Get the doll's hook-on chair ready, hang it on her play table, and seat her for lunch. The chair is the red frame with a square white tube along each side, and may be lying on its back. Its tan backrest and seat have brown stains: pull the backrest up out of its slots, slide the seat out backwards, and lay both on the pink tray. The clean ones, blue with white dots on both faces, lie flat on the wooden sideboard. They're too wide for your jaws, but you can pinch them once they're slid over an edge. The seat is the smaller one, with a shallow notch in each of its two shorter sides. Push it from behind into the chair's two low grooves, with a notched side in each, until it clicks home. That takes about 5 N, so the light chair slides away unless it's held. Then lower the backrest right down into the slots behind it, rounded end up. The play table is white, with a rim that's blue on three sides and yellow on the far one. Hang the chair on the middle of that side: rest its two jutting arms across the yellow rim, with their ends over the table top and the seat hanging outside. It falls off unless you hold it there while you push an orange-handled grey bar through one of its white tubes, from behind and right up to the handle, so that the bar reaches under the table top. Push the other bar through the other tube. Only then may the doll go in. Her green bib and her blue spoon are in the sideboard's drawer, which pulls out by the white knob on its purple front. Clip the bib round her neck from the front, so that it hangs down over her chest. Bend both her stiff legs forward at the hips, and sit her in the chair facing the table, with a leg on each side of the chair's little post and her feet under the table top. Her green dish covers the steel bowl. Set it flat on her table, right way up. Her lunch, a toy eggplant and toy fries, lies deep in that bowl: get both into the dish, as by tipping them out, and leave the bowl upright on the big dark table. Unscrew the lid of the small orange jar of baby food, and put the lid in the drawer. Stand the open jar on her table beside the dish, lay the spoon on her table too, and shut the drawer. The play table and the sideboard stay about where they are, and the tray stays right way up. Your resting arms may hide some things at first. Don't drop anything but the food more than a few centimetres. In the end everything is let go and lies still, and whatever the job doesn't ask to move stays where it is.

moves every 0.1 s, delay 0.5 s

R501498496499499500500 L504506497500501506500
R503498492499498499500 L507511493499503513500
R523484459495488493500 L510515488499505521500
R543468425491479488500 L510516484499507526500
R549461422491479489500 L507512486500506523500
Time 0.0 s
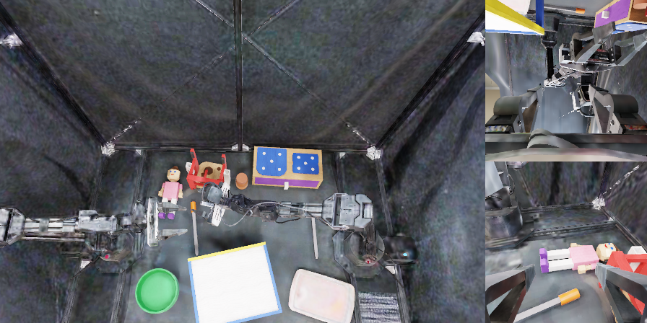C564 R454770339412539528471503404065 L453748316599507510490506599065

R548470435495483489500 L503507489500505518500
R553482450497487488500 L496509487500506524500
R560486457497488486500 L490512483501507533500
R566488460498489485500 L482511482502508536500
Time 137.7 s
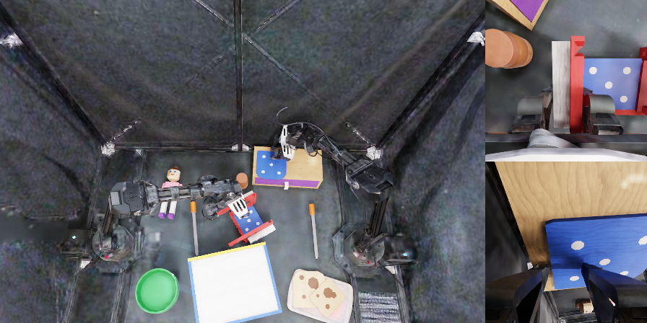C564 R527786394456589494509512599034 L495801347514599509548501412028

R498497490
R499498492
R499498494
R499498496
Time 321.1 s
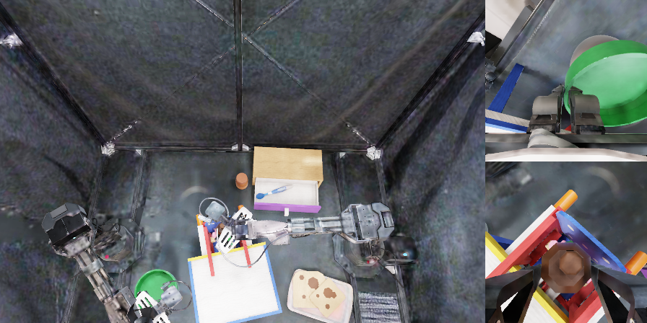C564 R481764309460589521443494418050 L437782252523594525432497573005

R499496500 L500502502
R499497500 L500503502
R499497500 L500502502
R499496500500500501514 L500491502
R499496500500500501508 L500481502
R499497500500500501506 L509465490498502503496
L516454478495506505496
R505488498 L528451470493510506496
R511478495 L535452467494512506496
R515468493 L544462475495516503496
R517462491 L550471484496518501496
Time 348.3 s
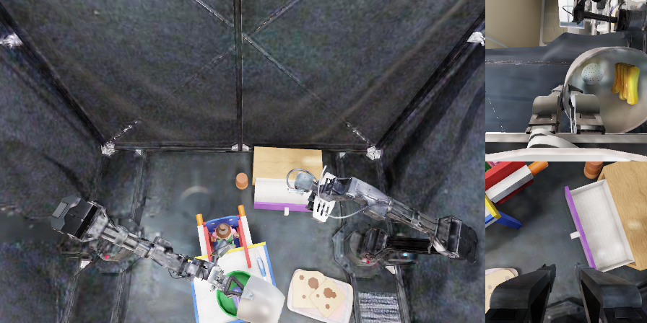C564 R551745326467593513460499408019 L504729256592487462512599494005

L492512503497500492496
L494513502498500495496
L496513501499500496496
L499513501
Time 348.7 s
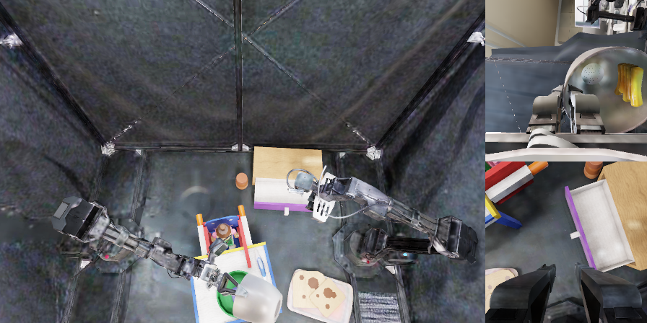C564 R551745326467593513460499408019 L500727258589472464525596489005

L501512499
L503513499
L503512498
L515512494503500509496
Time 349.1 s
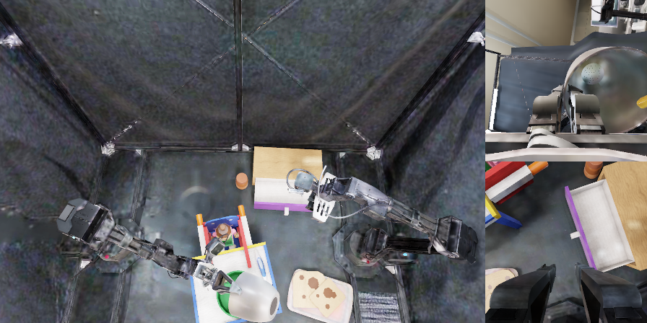C564 R551745326467593513460499408019 L496727260585460466536592484005

L526511489506501516496
L533505486508501522496
L533495486509501525496
L529492487510501526496
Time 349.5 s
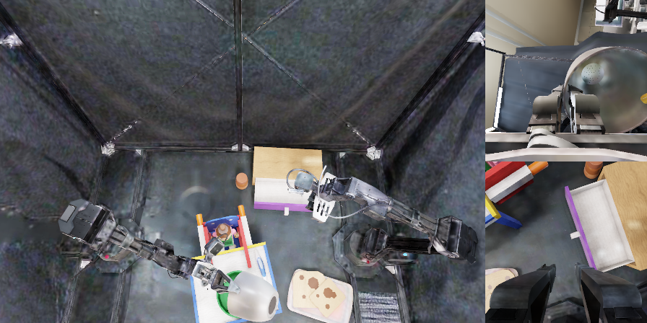C564 R551745326467593513460499408019 L495727260584458466539591483005

L526491488510501526496
L522493490507500521496
L519493492505500515496
L520496489505501514496
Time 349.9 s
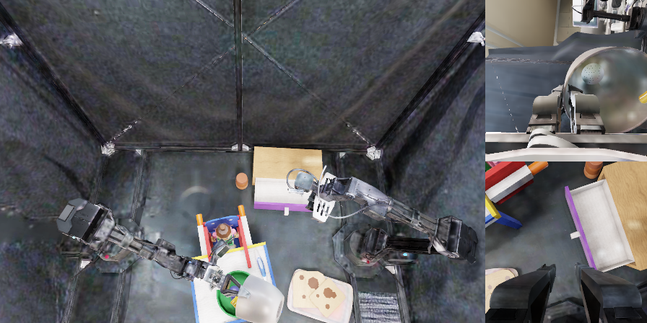C564 R551745326467593513460499408019 L503731257590479463519598492005

L523499487506501517496
L522503487507501519496
L520502489508501520496
L513503490507501518496
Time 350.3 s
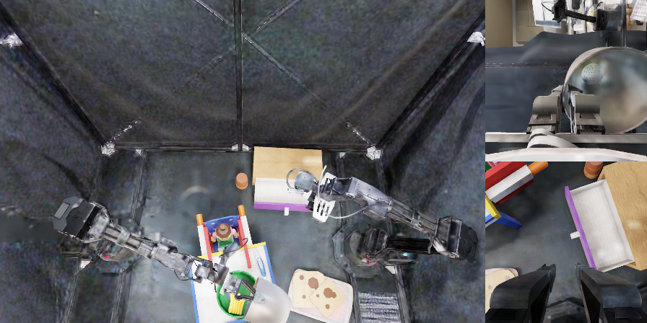C564 R551745326467593513460499408019 L512729254592510462491600503005

L508501493506501516496
L505502494505501512496
L503502493504501509496
L503503494502501505496
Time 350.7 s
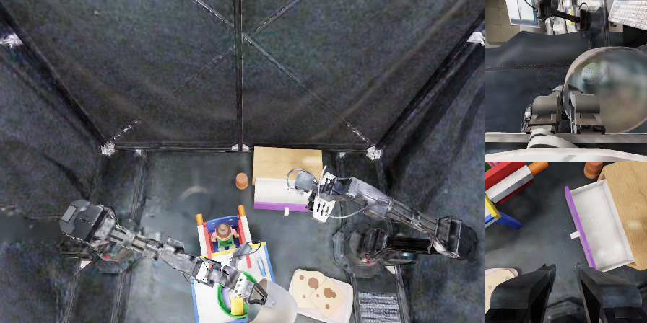C564 R551745326467593513460499408019 L518727251588531463471595511005

L502502494
L503503495
L502503494
L502504495
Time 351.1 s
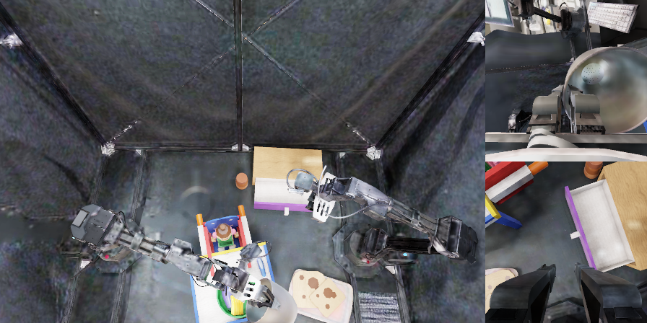C564 R551745326467593513460499408019 L521727250581547466456588517005

L502504495
L502503494
L503503495
L503503495
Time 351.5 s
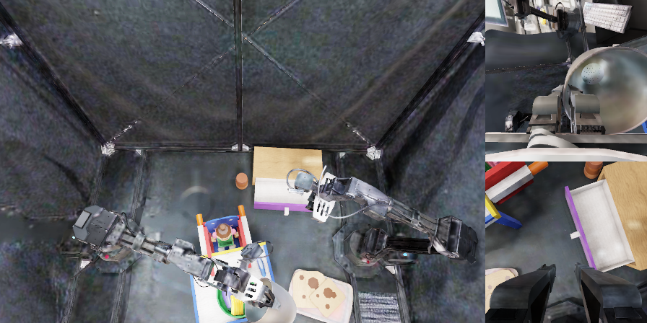C564 R551745326467593513460499408019 L521727250579551466453586518005

L502504494
L502504495
L502503494
L503503495
L502504494
L502503495
L502503495
L503503495
L502502495
L502503496
L502502496
L501502496
L501503496
L501503496
L501502496
L501503496
L501501496
L501502497
L501501497
L487499496498500504496
L472498495495499507496
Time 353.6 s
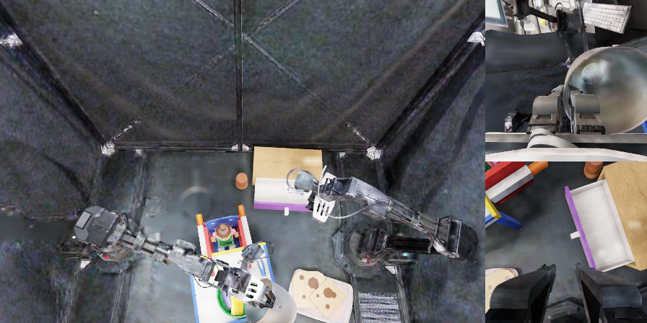C564 R551745326467593513460499408019 L521727250579551466453586518005

L449493493492499511496
L433490493489499514496
L425489493488499516496
L423492493488499517496
L424496493489499517496
L425500494490499518496
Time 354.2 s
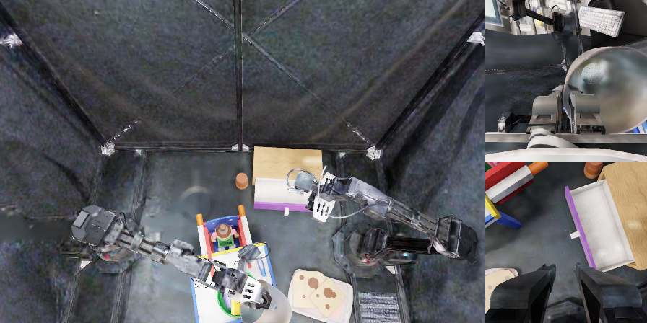C564 R551745326467593513460499408019 L518728249577554466449584517005

L432511496495502518496
L437520498499504518496
L445536500506508519496
L450547502511511519496
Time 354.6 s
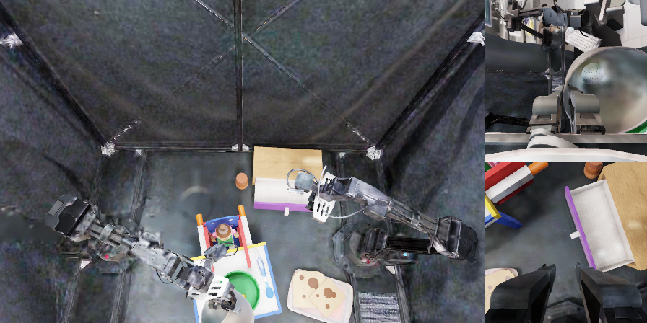C564 R551745326467593513460499408019 L491723248567562459433574503005

L457563505518515519496
L462570507523518518496
L466575508525519518496
L467579509526519518496
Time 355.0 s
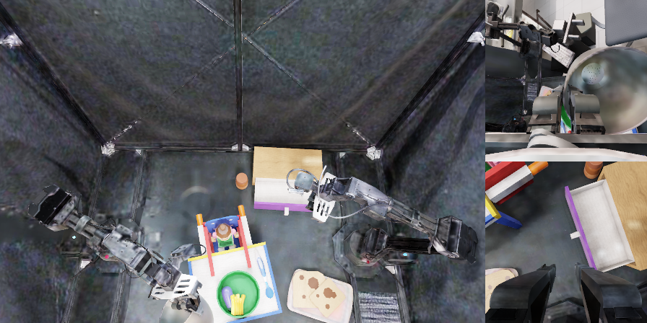C564 R551745326467593513460499408019 L468724247553571454420560503005

L470574510525518517496
L472568510524517516496
L476560509520514514496
L478553508517511512496
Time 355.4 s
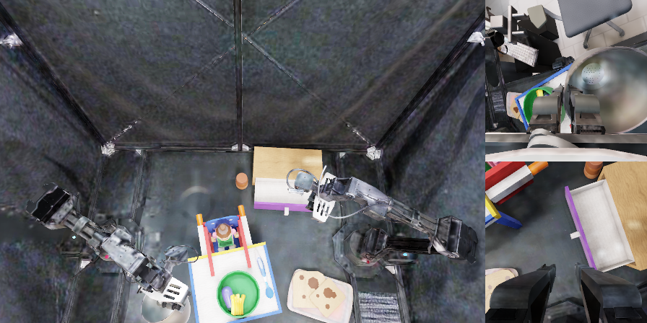C564 R551745326467593513460499408019 L455740249533586461414545525005

L484543507512507509496
L488537506509505507496
L492532505506502505496
L493531504505501504496
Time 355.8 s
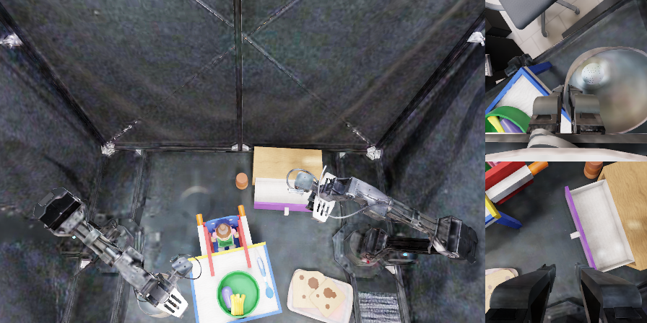C564 R551745326467593513460499408019 L444765252510598485419517556005

L494530504504500503496
L494531503503500503496
L495529503503500503496
L495528504503500503496
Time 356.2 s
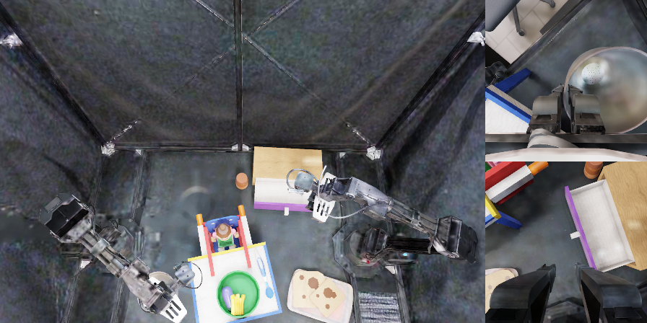C564 R551745326467593513460499408019 L440777253502600496424504565005

L494524504503500503496
L494520504502499503496
L494515504503499503496
L494512504503499503496
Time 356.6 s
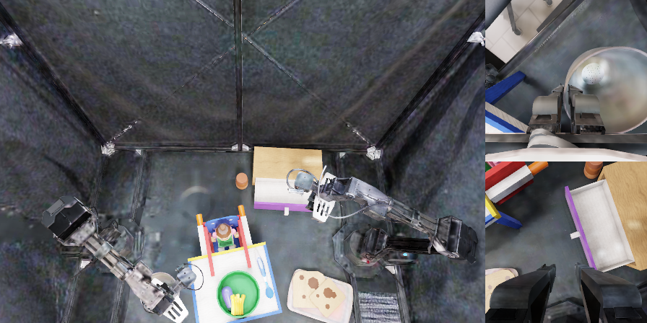C564 R551745326467593513460499408019 L439785254501600498425503566005

L494510504503500503496
L494509504502500503496
L494510504503499503496
L494509504503499503496
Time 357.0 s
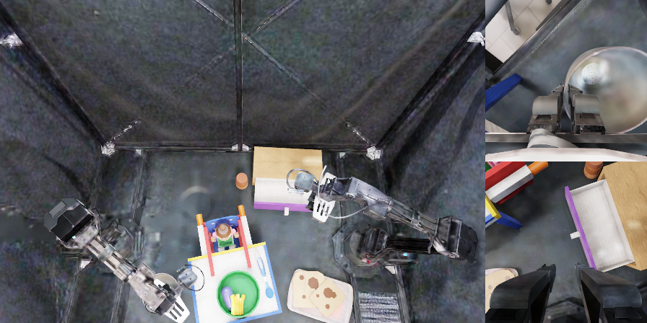C564 R551745326467593513460499408019 L439790253502600498425503566005

L494508504503499503496
L494508504502499504496
L494508504502499503496
L493508503502499503496
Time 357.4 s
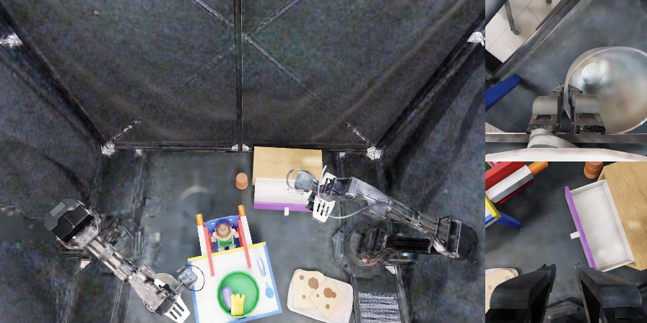C564 R551745326467593513460499408019 L439790253502600498425503566005

L494508504503499503496
L494508504503499503496
L494508504503500503496
L495508504502499503496
L495508504502499503496
L494508503502499503496
L494508504503499503496
L494508504503499503496
L494508503502499503496
L495508504502499503496
L494508504502499503496
L494508504503499503496
L494508504503499503496
L494508503502499503496
L494508504502499503496
L494511504502499503496
L493515504503499504496
L494513503503499503526
L493512504503499504526
L494510504502499503518
L494510505502499503500
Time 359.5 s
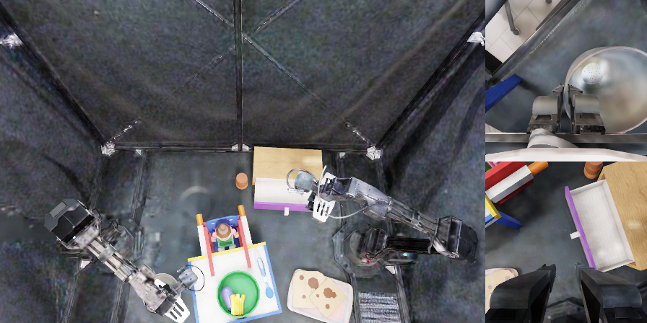C564 R551745326467593513460499408019 L439791253502600498425503566005

L493509504503499503500
L493508504503499504500
L493508504502499503500
L494508504502499503500
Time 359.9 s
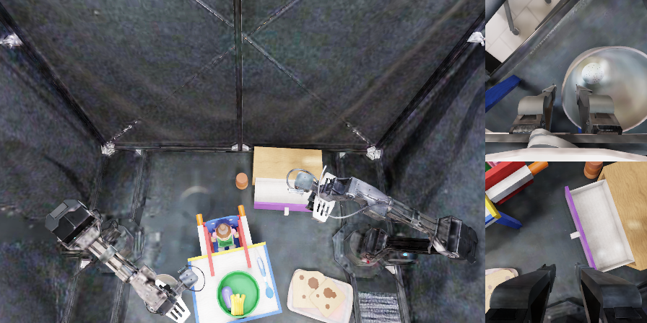C564 R551745326467593513460499408019 L440792253501600498425503566027

L494507503502499503500
L494507504502499503500
L494508504502499503500
L494494504503499503500
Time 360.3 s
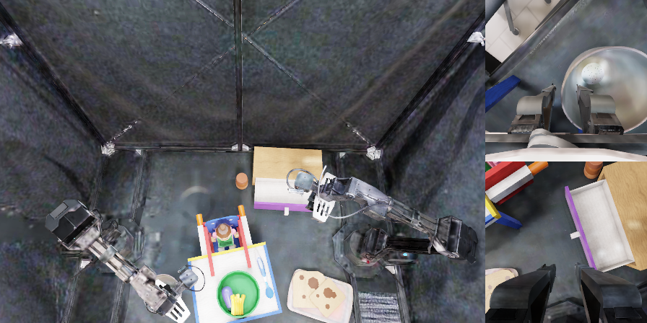C564 R551745326467593513460499408019 L439792253501600498425503566029

L494480504503499503500
L495466502
L498457501
L497463513496502499500
L495471526493505498500
L496486546487508496506
L494500561484511496506
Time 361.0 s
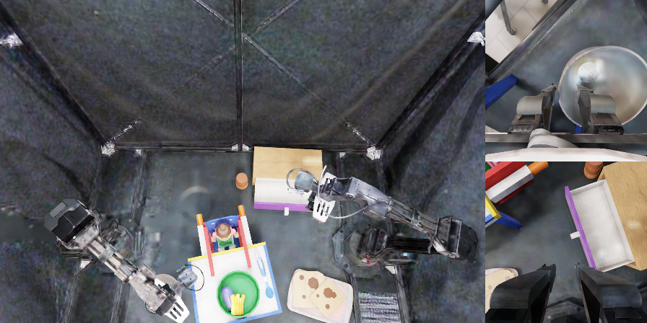C564 R551745326467593513460499408019 L439790254500600499425500566029

L493506562484510496506
L492508557484508496500
L491509551484508497505
L491508548484508498500
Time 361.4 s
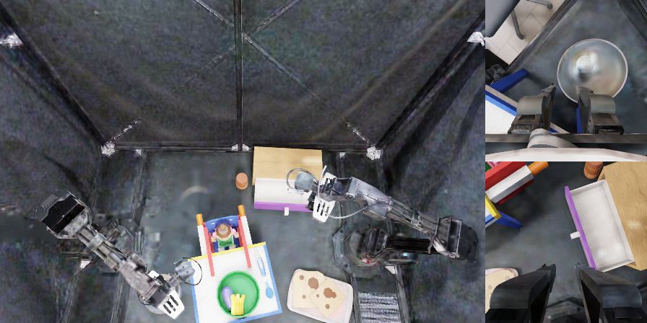C564 R551745326467593513460499408019 L438775259503600492431508572031

L491507547484508499505
L491507547483508499500
L491508550483509498500
L490508554482509497500
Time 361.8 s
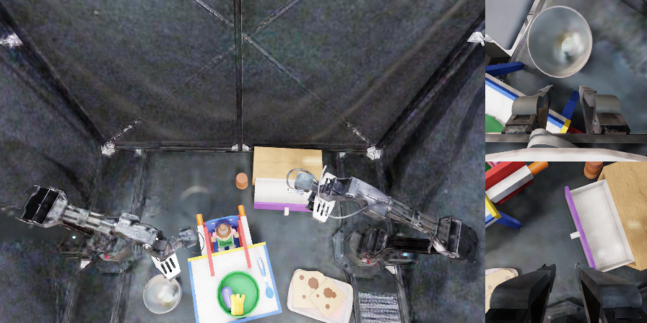C564 R551745326467593513460499408019 L438774280509595471446529579038

L493505557486508492500
L495503559489507488500
L496503563496504482500
L496503566502501477500
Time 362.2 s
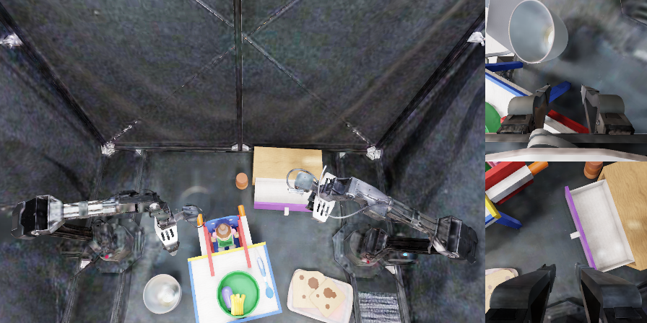C564 R551745326467593513460499408019 L436774299510588454461546580043

L497503567509496472500
L498503565514493469500
L499503563516490467500
L498504560516489466500
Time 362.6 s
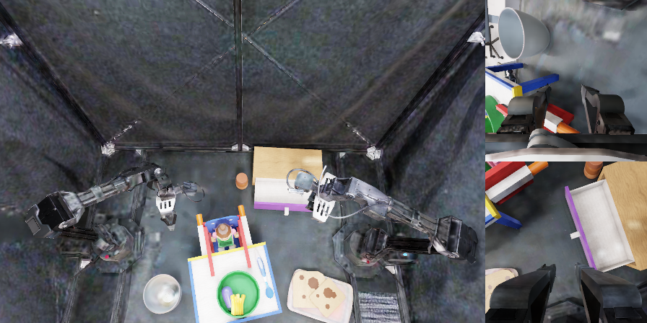C564 R551745326467593513460499408019 L434776320515581443479559578044

L498504560516489466500
L497504560515489465500
L498504558514489465500
L497503556513489466500
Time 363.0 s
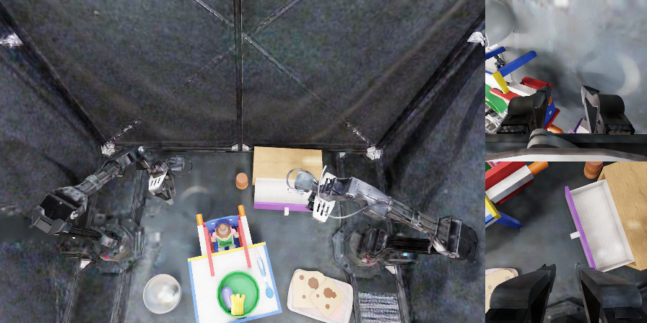C564 R551745326467593513460499408019 L434776345545577455500550587044

L498503550511490469500
L498502544509492472500
L499505534506494478500
L498508527504495483500
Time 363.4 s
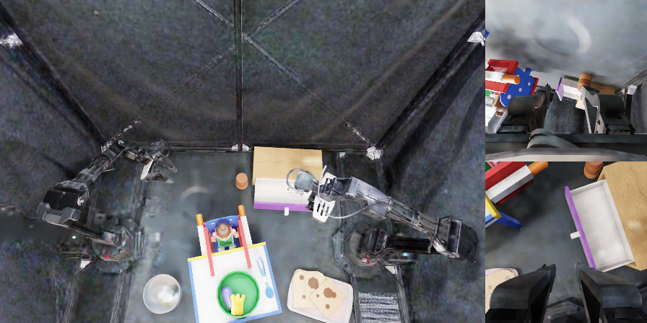C564 R551745326467593513460499408019 L433776368578559479509523597044

L499513516501497489500
L499516508498498493500
L499514503497498496500
L499511502497498497500
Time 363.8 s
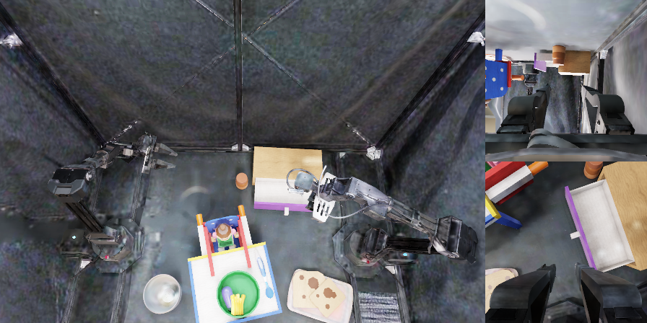C564 R551745326467593513460499408019 L433778385595530494505503600044

L499507501497499498500
L499504500497499498500
L499502499497499498500
L499501500497499498500
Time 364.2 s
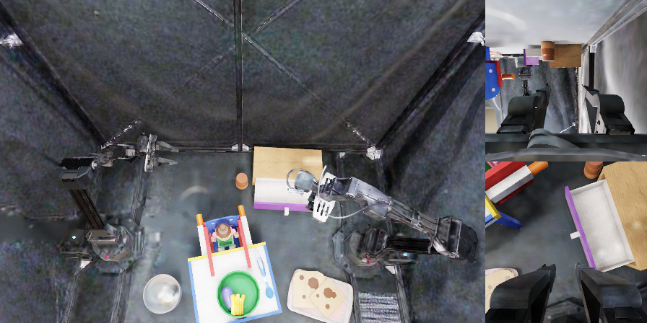C564 R551745326467593513460499408019 L433782390598521497503498600044

L499500500498499498500
L499504500498499498500
L499509499497499498500
L499511500497499498500
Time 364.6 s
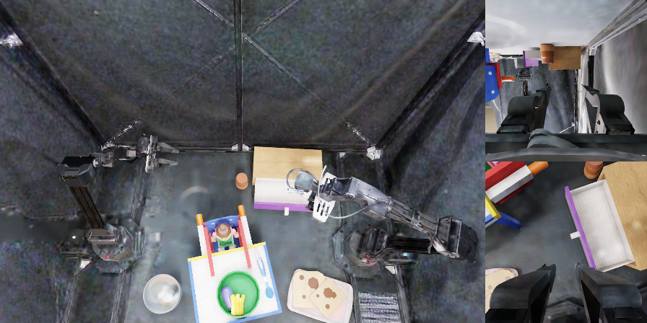C564 R551745326467593513460499408019 L433784390598520497503498600044

L498512501497498498500
L499513500497498498500
L499512500497499498500
L499510499497499498500
L499507499497499497500
L499506499497499498500
